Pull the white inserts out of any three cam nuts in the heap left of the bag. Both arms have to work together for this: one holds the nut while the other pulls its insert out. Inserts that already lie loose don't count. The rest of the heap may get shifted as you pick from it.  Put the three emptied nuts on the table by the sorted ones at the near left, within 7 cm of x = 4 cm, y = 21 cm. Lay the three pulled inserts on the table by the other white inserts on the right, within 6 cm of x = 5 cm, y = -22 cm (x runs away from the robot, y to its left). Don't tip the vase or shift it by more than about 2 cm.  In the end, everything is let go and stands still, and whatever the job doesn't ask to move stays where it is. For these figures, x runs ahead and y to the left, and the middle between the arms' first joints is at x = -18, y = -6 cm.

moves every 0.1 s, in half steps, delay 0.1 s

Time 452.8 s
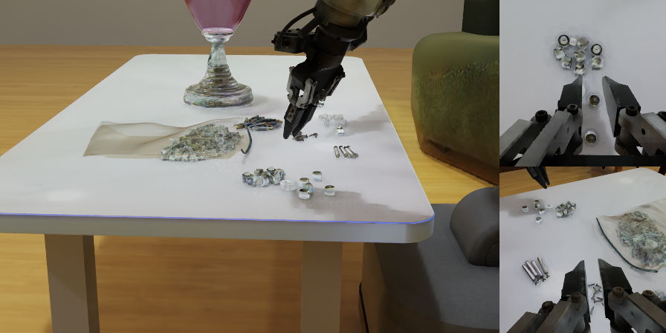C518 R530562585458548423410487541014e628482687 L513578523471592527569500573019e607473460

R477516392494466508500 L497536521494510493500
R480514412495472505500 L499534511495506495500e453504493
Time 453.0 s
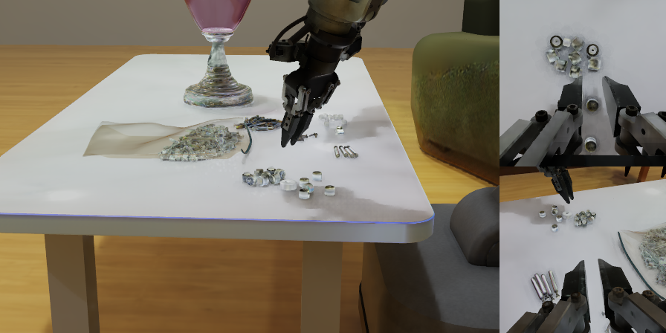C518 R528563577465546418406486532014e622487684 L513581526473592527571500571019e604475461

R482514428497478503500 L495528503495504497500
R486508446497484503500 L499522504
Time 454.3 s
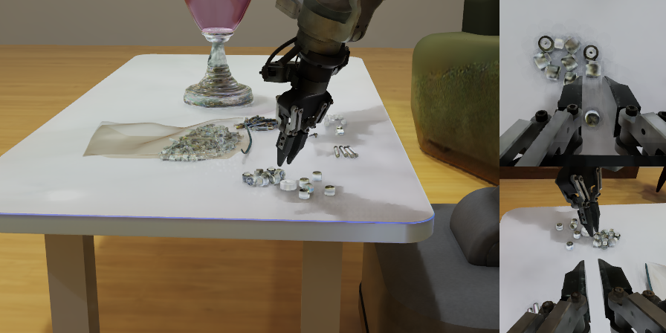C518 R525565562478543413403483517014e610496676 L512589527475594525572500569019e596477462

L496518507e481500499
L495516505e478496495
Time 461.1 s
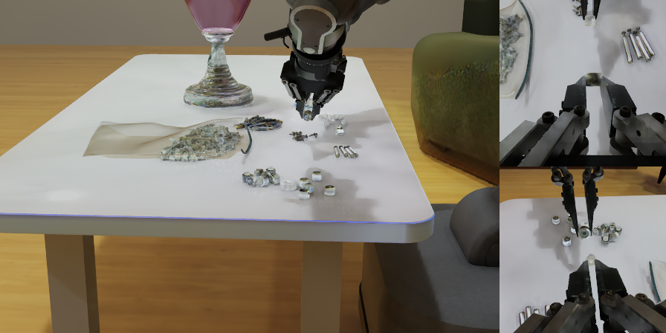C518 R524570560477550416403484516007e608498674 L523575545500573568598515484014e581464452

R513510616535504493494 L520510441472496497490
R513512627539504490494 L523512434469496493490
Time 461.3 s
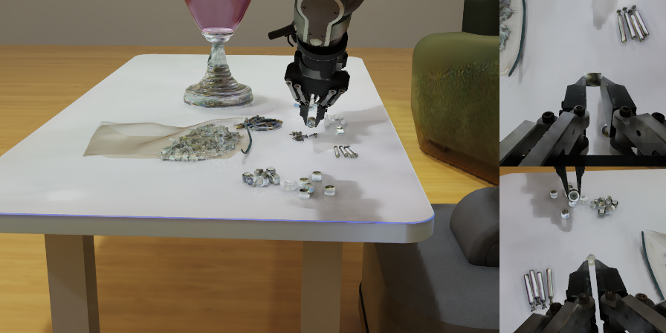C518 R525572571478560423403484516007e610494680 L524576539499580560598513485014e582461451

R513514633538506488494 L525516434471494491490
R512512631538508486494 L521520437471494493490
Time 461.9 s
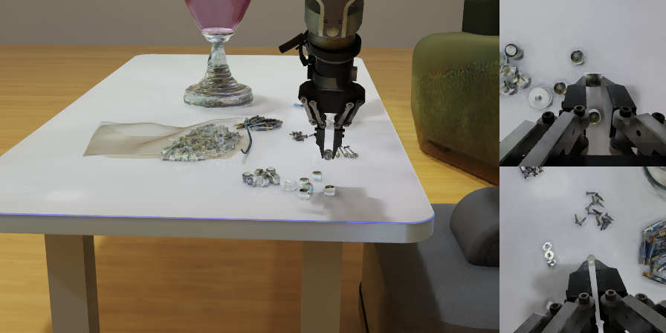C518 R531579610486588455402495520007e610482695 L529585521502593537599502489014e582458449

R501554562516506490494 L504538493
R501558537511504493494 L505532495
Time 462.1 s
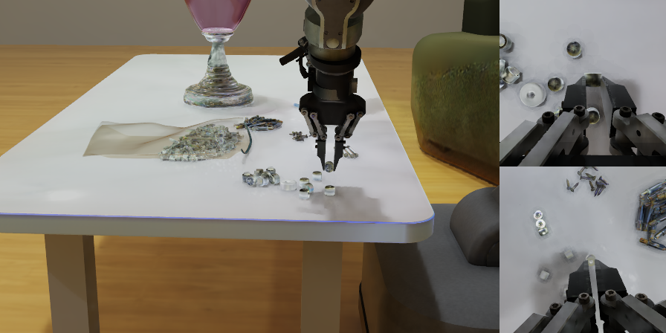C518 R531584620489592463403498523007e609482695 L529590520502594535599501490014e582461451

R503546514 L504524499e507522511
R501534504 L504516499e506518509
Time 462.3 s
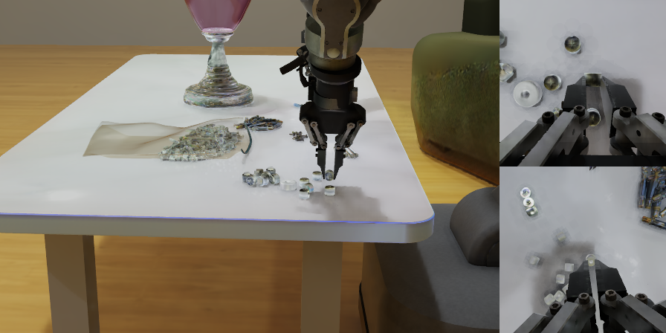C518 R532589621491593465403500523007e608483694 L529593520502594535599501490014e582463452

R498518500500500500514e506512484 L502508501501500498514
R498508500500500500506e507510488 L502502500500500498505
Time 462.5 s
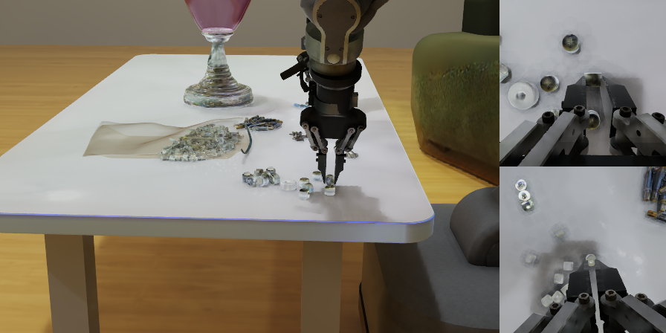C518 R531591621491593465403499523009e608484693 L530594520503594535599501490015e583464452

hold
hold
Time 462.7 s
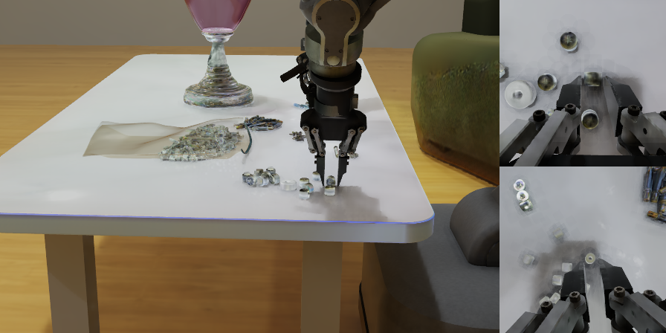C518 R531591621491593464403499523014e608485693 L530594520503594535600500490020e583464453

hold
hold
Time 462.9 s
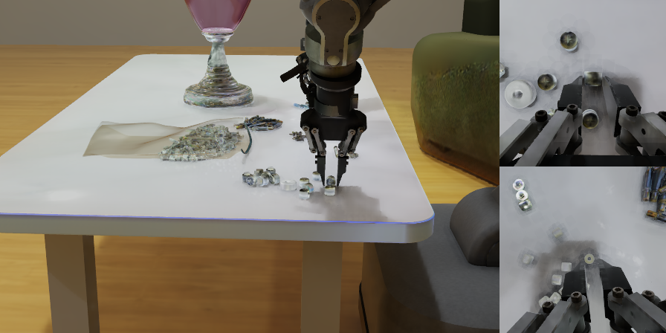C518 R531592621491593465403499523013e609485692 L530594520503594535600500490019e582464453

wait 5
R500496500 L500496498
R500492502 L499492496
R500484502 L499474496
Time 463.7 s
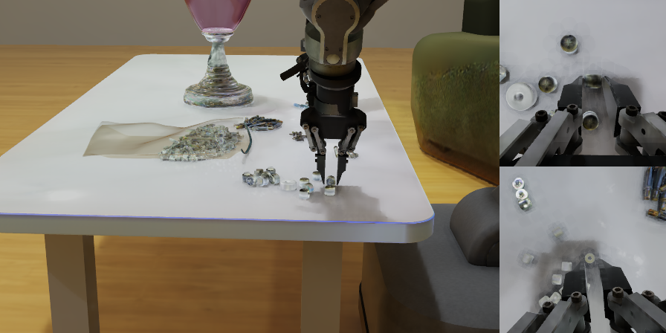C518 R531591621491593464403499523013e609484693 L530593520503594535599500490019e583463452

R500476502 L500458498
R499464496499500502500 L492452502500482500500
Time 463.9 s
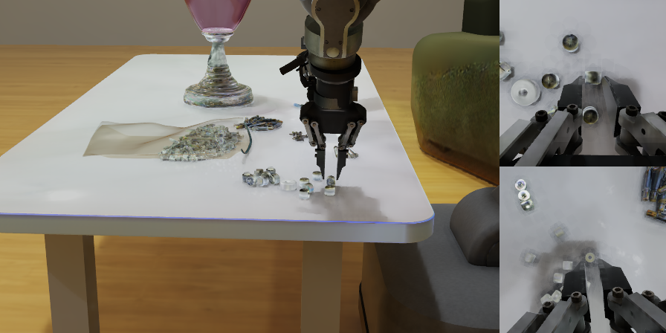C518 R531590621491593465403500523013e609484693 L529590520503594535600500490019e583462451

R498456492 L489454505498464500500
R497452478493498506500 L485468506496450501500
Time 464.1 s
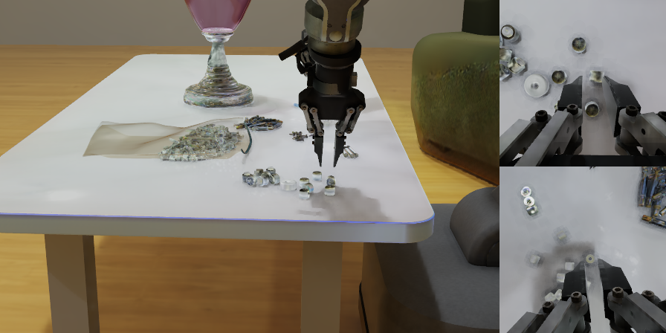C518 R531586621491593464403499523013e610483694 L528585519500594534600500500019e584459450

R493450465490496509500e520498497 L484480508496440499500
R493456448484494512500e524504490 L484488508497438497500
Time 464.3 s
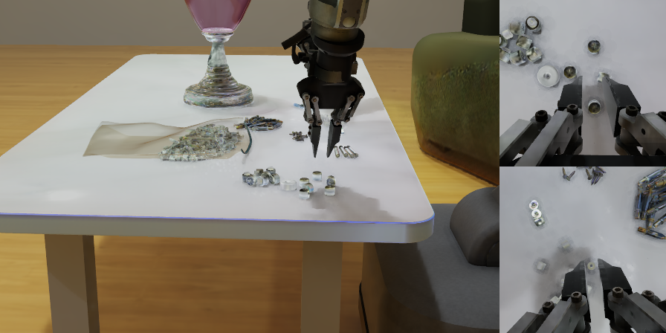C518 R531581618488591461402497522013e611482695 L525582519491595530596501527019e587458449

R493458430479492514500 L482492509498438499500
R493468423477492514500 L480498509496436499500
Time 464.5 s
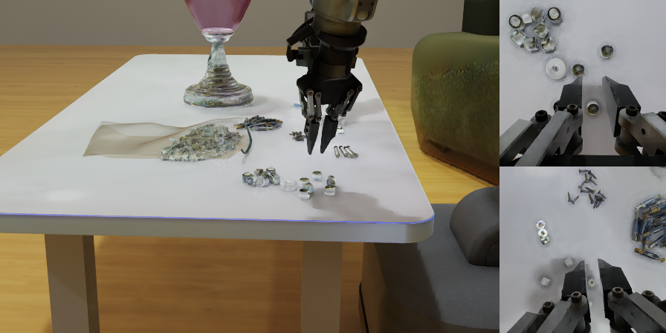C518 R530577611485588454402494519013e613483693 L522581520484595526587501549019e591460450

R490474420475494515500 L484500510497436497500
R492480418474494513500 L480498511499436496500
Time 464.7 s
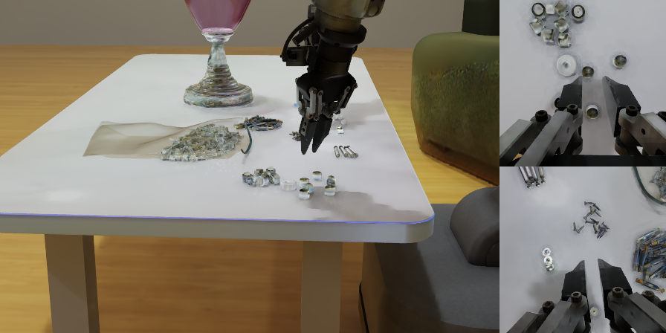C518 R529573602482582445402489517013e615484692 L520581522480595522572500569019e591462451

R494486419474494511500 L477500498495438495500
R494486417474496511500 L478500503497438495500
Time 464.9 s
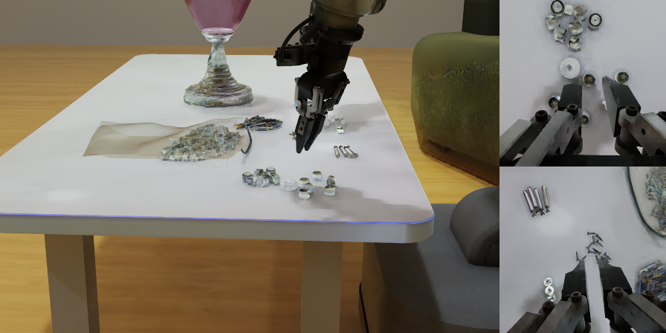C518 R528572596480577439402487516013e615485690 L518581521478596516558500582019e588463451

R492488419474496511500 L478500510499438494500
R493488421473496507500 L480500509499436494500e503554536
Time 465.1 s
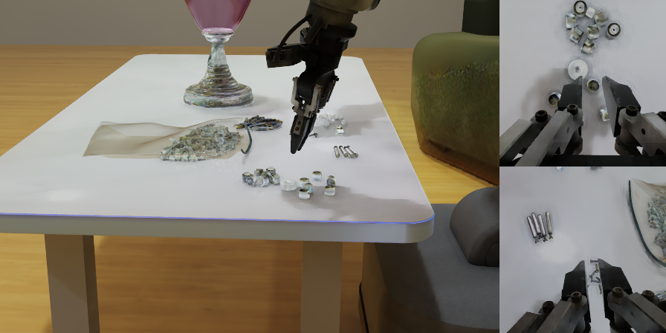C518 R528570588478570432402485515013e616488686 L515581521477597509537500593019e587467454

R492490426475496506500 L476500504499436496500e497552536
R490490435479498505500 L474502502499436496500
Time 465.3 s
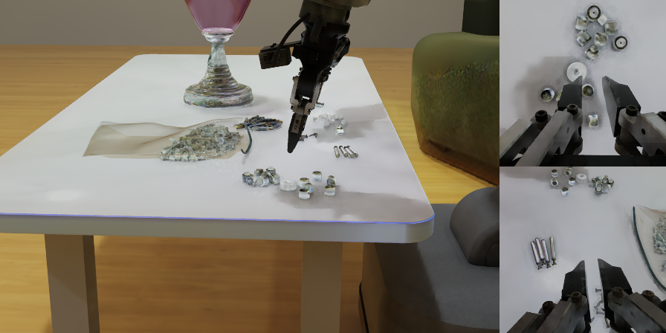C518 R527569580478562425403483515013e615491683 L513581522477597503514500599019e587473458

R493490438480498503500 L474506502501436496500
R491490447482498502500 L478510503503440495500e487544540
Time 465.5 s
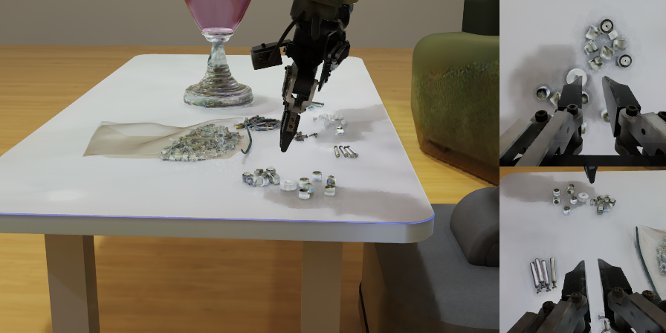C518 R527568573478556420403483515013e615493680 L510581522478598498490500600019e587478462

R492492452484498502500 L481512499500446494500e482536535
R492494461486500501500 L481514497499456496500
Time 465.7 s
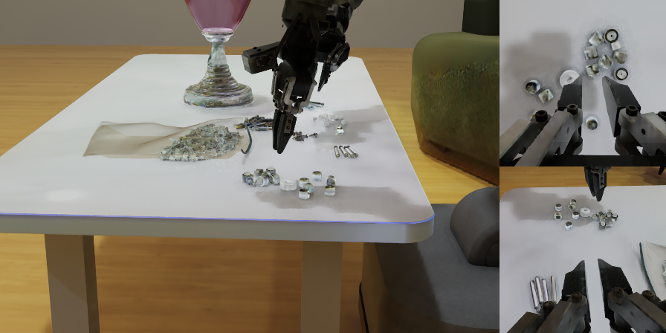C518 R526567568478551417403483515013e613495677 L508582522481598494469500595019e587483467

R494494467488500501500 L484518502501462498500
R496496474492500500500 L491526496501476498500
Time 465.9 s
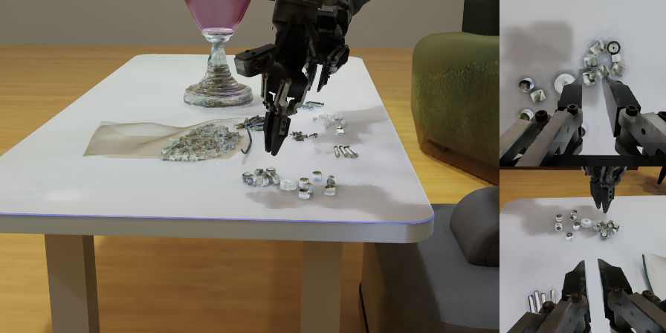C518 R525566563478545414403483516013e612497674 L506584522484598491452500588019e585487471

R495496479494500501500 L493532496501488498500
R497496486 L499522494
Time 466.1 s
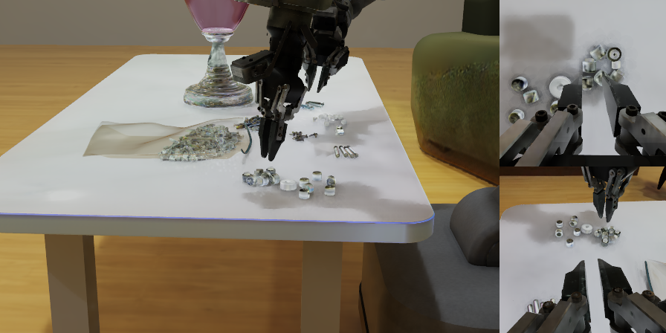C518 R525566561478544413403483516013e612498673 L505587522485598491448499586019e585489473

R497498495 L499508496
hold
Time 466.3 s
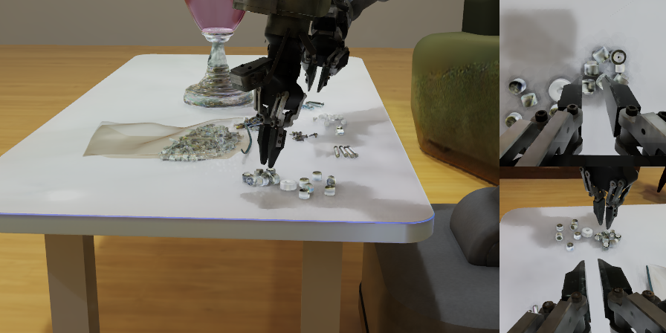C518 R525566561478543413403483516013e612498672 L505587522485598491448500585019e585489473

hold
hold
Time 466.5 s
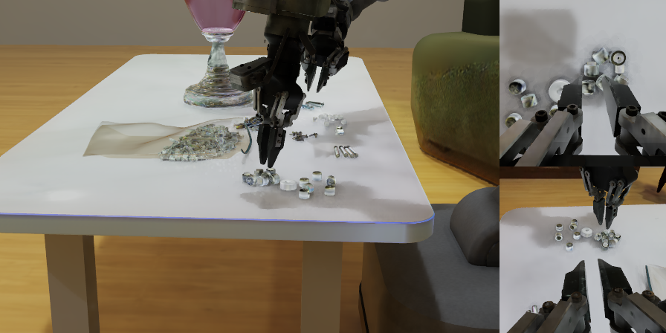C518 R525565561478543413403483516013e612498672 L505587522485598491448500585019e585489474

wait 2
L496512499
L491524496
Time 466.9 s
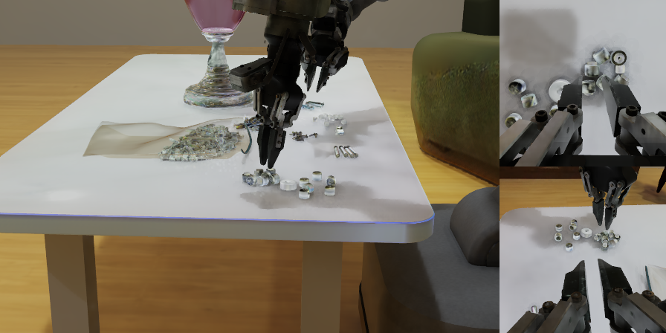C518 R525565561478543413403483516013e612498672 L504588522485598491447500585019e584490474

L495524497
L501520498
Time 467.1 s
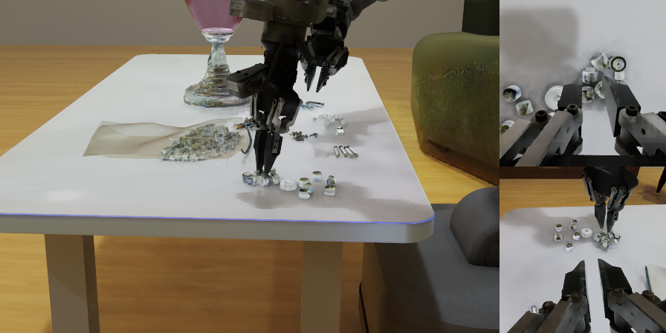C518 R525565561478543413403483516013e612498672 L504590521485598491447500585019e584490475

L502518501
L502516500
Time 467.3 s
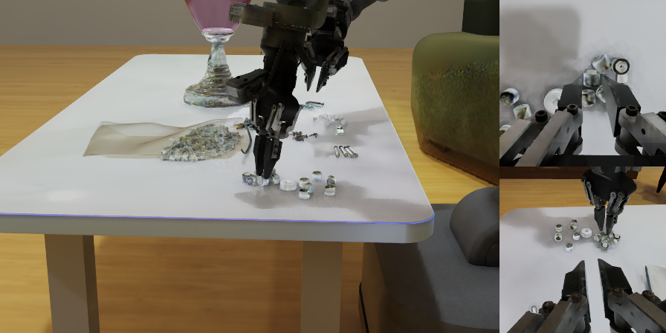C518 R525565561478543413403483516013e612498672 L504592521485598491447500585019e584490475

L502510500
L502508500
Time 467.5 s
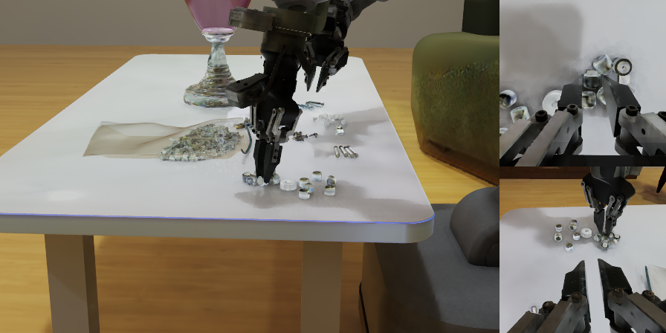C518 R525565561478543413403483516013e612498672 L504593521485598491447500585019e584491476

L502504501500498500482
L502502501500498500482
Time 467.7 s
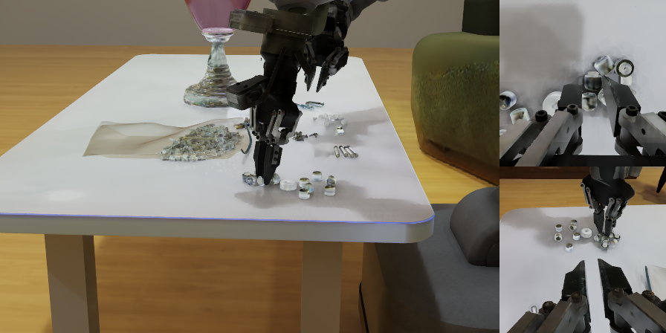C518 R525565561478543413403483516013e612498672 L504594521485598491447500585014e584491476

L502502501500500500487
L502502501500500500487
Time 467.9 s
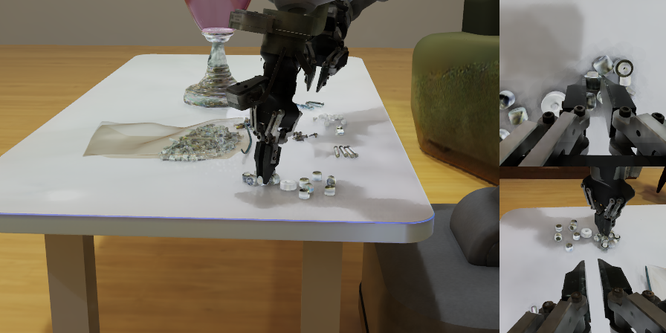C518 R525565561478543413403483516013e612498672 L504594521485598491446500584014e584491476

L502502501500500500487
L502496501
L504492501
L505474503500502500490
L507456502500504500490
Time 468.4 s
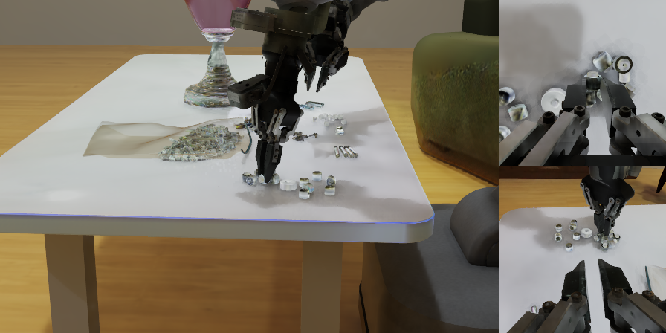C518 R525565561478543413403483516013e612498672 L504593522485598491447500584014e584491475

L507450513497524503490
L512454522493544506490
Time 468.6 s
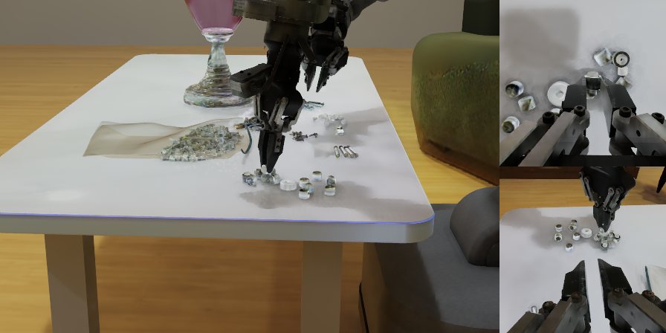C518 R525565561478543413403483516013e612498672 L505588522485598490450501586014e584489474

L518466529492558508490
L516472531492564510490
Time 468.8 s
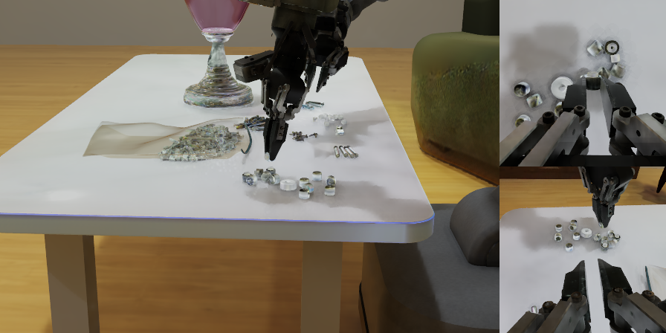C518 R525565561478543413403483516013e612498672 L507584525479597491472503596014e584486469

L520478532495566512490e477446450
L518482532497566511490e470440448
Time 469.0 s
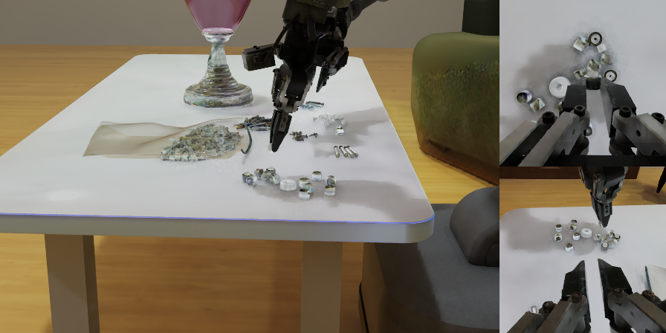C518 R525565561478543413403483516013e612498672 L508582527475596493489504599014e583482466

L519486526495568512490
L520488530497568513490
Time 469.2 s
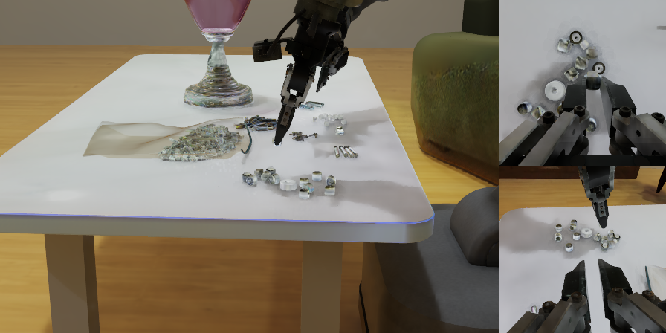C518 R525565561478543413403483516013e612498672 L509580530469595499514506599014e581476461

L523490527499566513490
L523490525501566510490e470436462
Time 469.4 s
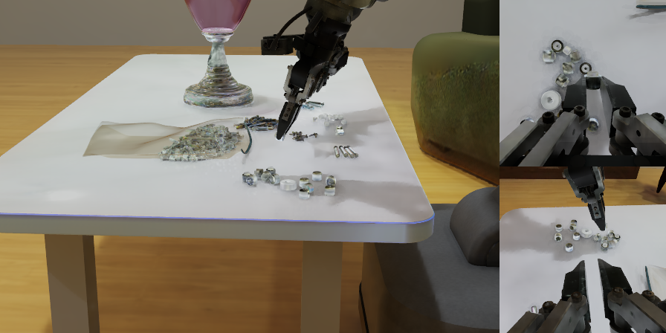C518 R525565561478543413403483516013e612498672 L511579534464593507538508592014e579471457

L520490524502566510490e467436467
L516488523503566512490
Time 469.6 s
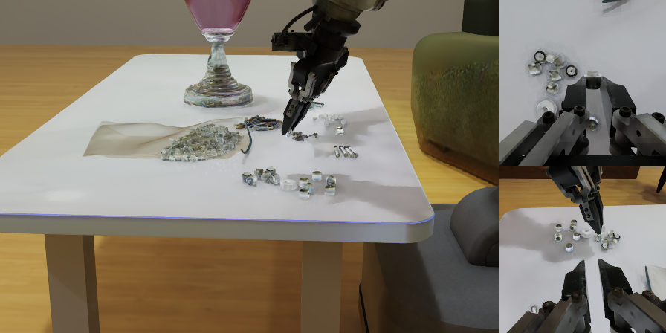C518 R525565561478543413403483516013e612498672 L513578538463591519564509576014e576463453

R499502496 L520492524505566511490
R498504492 L520492522507564511490
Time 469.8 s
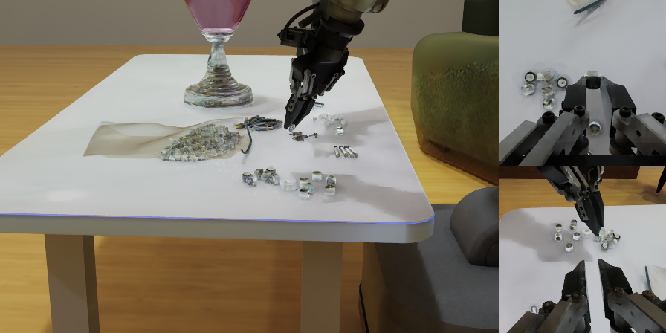C518 R525565560478543412403483516013e612498672 L515577542466589531581511558014e574458451

R499508486 L517494516506564509490
R498510482 L515494517508564508490
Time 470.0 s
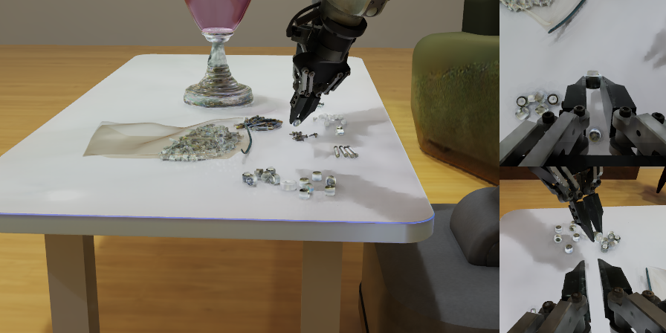C518 R524566559478543412403483516013e611498671 L517576544470587539590512543014e573455449

R495512479 L510494514508558508490
R494514477 L510496508507554504490
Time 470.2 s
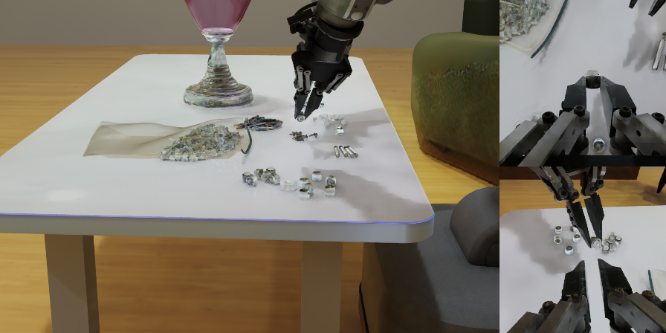C518 R524567557478543412403483516013e611499670 L519575547478584549597514521014e571453449

R495514479 L506496509507544502490
R495512481 L500496506505536505490
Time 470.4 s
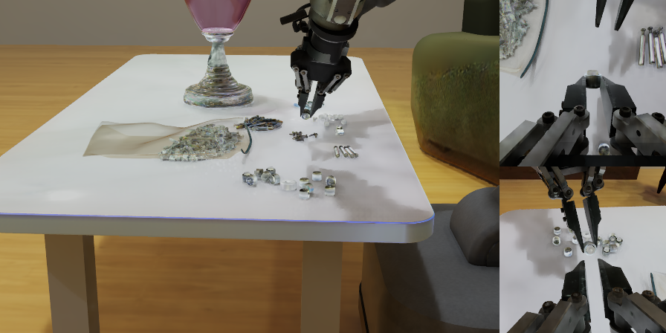C518 R523568554478543412403483516013e609500667 L521574549488582556599515499014e568452449

R497510486 L504498507505528503490
R497508488 L501500504502520501490
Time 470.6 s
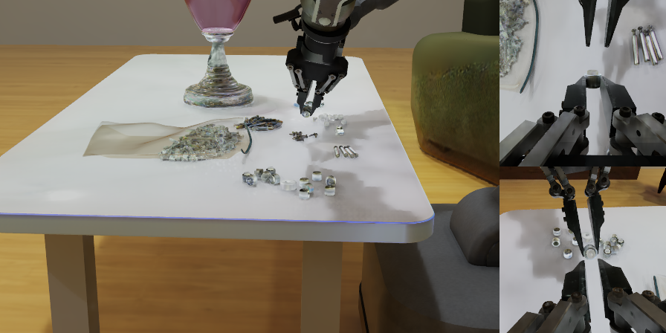C518 R523569553478543412403483516013e609501666 L522574550493581558598516490014e567452450

R499506494 L499500502502510500490
hold
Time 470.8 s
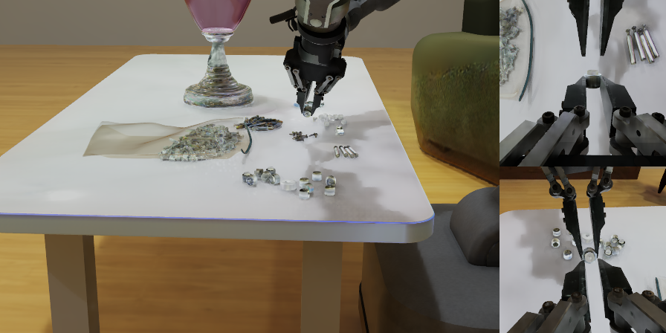C518 R523569552478543412403483516013e608501665 L522574550496580559597516484014e566453450

Le508506500
Le508504500
